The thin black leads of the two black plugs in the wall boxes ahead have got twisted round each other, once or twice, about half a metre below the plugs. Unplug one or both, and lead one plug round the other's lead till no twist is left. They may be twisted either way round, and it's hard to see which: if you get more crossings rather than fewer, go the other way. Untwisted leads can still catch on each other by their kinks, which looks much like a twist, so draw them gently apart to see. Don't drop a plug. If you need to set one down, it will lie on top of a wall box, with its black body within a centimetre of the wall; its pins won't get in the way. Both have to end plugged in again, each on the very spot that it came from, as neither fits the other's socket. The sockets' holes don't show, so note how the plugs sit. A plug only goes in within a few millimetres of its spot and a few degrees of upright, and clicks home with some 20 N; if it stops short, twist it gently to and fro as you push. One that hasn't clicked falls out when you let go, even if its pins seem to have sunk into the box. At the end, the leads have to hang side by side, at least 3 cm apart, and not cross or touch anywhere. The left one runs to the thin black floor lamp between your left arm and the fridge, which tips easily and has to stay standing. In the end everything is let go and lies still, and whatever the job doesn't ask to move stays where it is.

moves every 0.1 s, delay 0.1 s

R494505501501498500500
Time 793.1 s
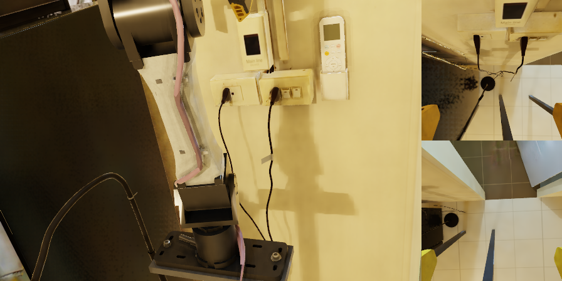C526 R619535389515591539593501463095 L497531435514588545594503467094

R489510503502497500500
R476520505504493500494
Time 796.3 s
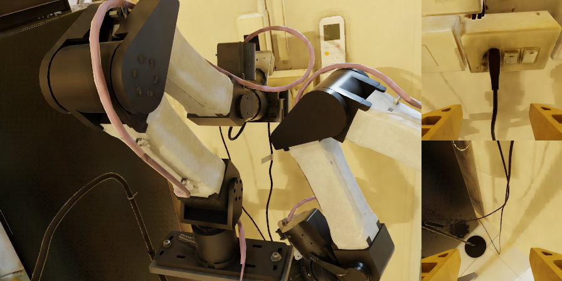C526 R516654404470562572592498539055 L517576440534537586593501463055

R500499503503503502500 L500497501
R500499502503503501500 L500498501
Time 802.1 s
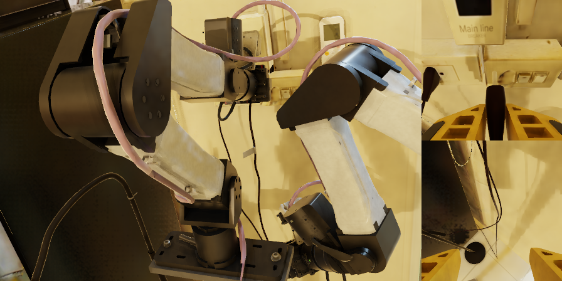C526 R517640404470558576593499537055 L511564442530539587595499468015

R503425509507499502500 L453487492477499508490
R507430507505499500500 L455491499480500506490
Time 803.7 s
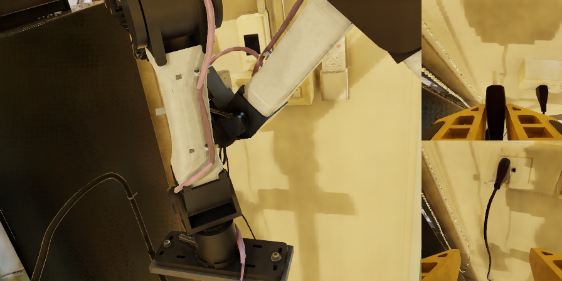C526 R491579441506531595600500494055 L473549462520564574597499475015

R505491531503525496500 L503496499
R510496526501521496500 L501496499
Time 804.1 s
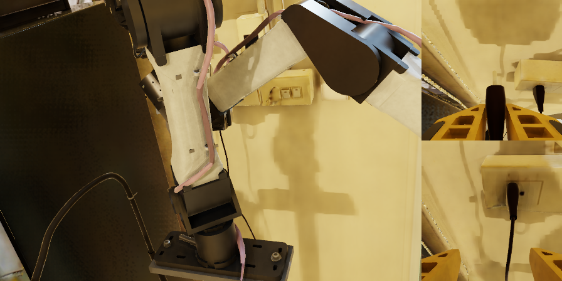C526 R486578450522528593597501476055 L473549461521563574596499473015

R518499508500509496500 L500497499
R516498503500507497500 L500497499
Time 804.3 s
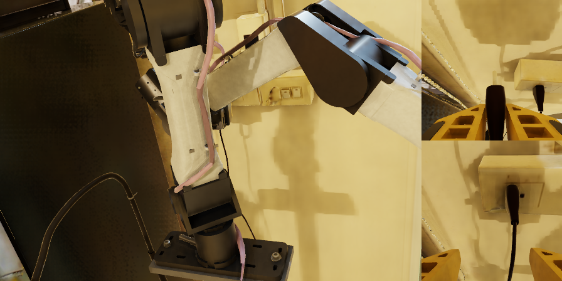C526 R487579451525528593597499474055 L473548461521563574596499473015

R512495503501506499500 L500497499
R510493504502505499500
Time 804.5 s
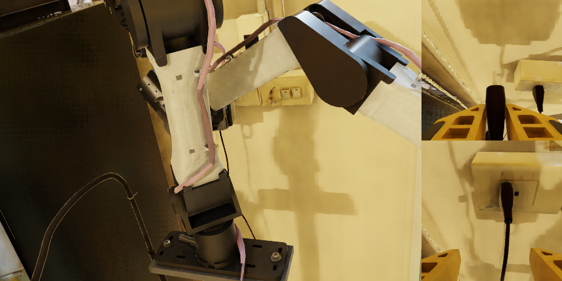C526 R488579451527529592596497473055 L473548461521563575596499473015

R509493504502504499500
R508495504502504500500
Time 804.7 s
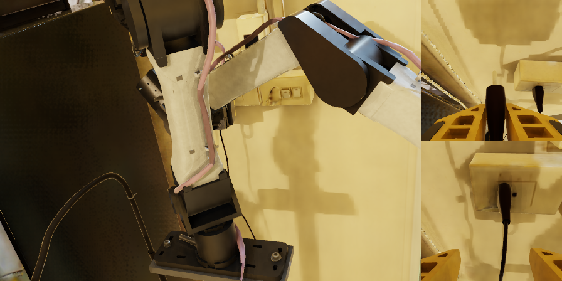C526 R489579451528529592596497472055 L473547461521563575596500473015

R506496503502503500500
R503497502
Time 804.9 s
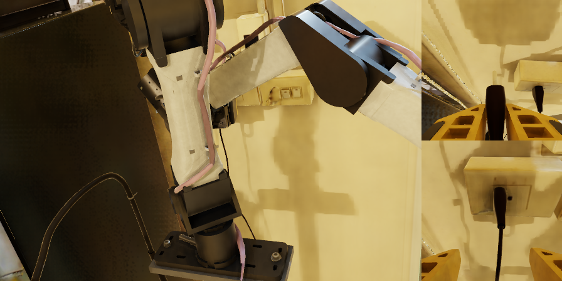C526 R491578452530527591595497469055 L473547461521563575596500473015

hold
hold
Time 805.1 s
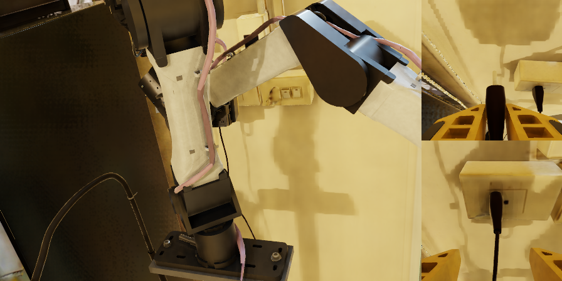C526 R491577452531527591595497468055 L473547461521563575596500473015

hold
hold
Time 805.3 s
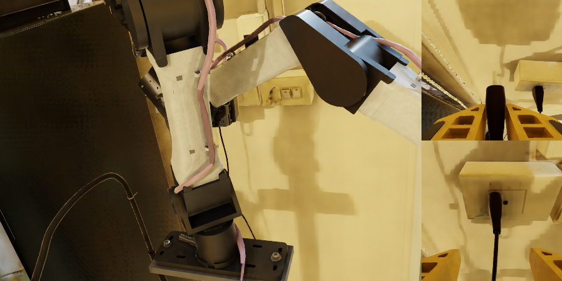C526 R491577452531527591595497468055 L473547461521563575596500473015

hold
hold
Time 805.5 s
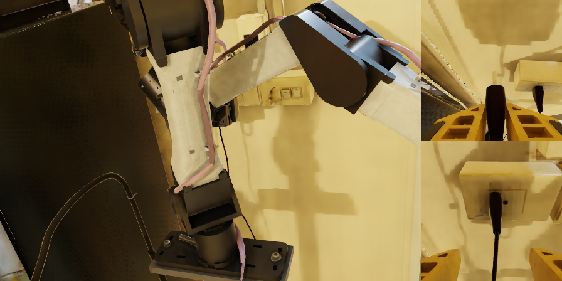C526 R491577452531527591595497468055 L473547461521563575596500473015

hold
R502502507
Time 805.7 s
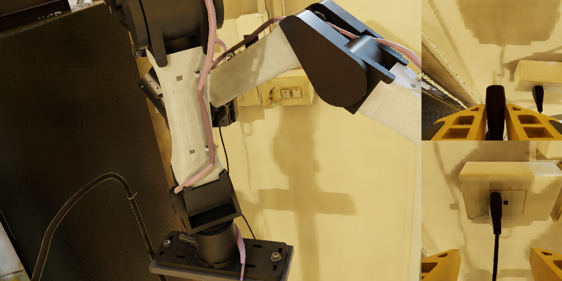C526 R491577452531527591595497468055 L473547461521563575596500473015

R505503515500499501500
R509504522500498502500
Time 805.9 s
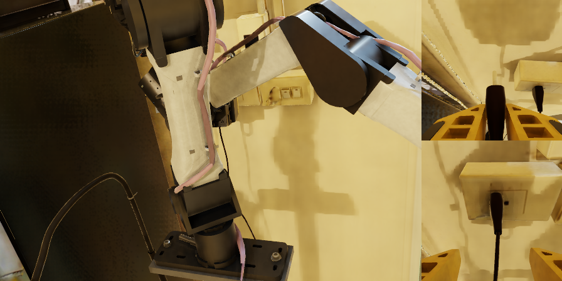C526 R491578452531526591595498468055 L473547461521563575596500473015

R510503526500498502500
R507501523500497502500
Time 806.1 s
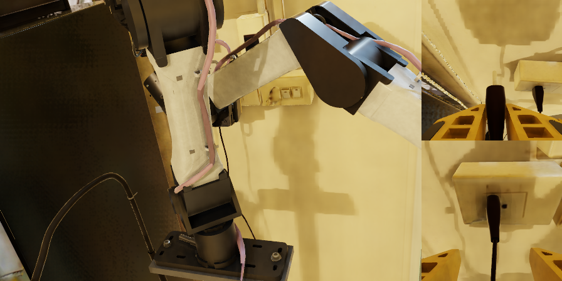C526 R494579457532526591594499467055 L473547461521563575596500473015

R502501519499496502500
R497501515499496501500
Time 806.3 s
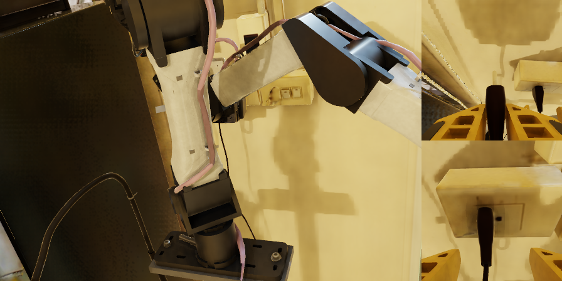C526 R496579459533526591594500466055 L473547461521563575596500473015

R496500512499496501500
R497500511499496501500
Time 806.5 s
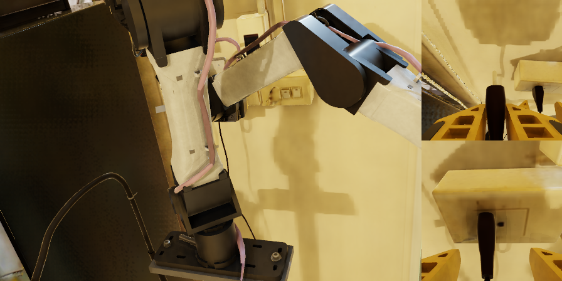C526 R496579462532526591594500467055 L473547461521563575596500473015

R499501510499496501500
R500500511499497501500
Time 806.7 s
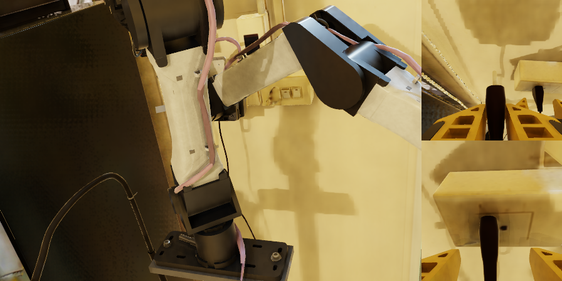C526 R496579463532526591594500467055 L473547461521563575596500473015

R500500512499497501500
R499499510499497500500
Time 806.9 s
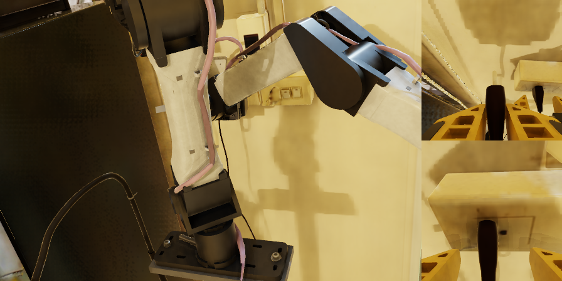C526 R497580464532526591594501467055 L473547461521563575596500473015

R498500507499497500500
R496500504499497500500
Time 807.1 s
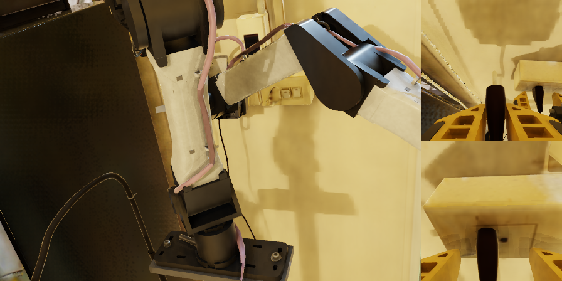C526 R498579466532526591594501467055 L473547461521563575596500473015

R495500502499497500500
R496500502499497500500
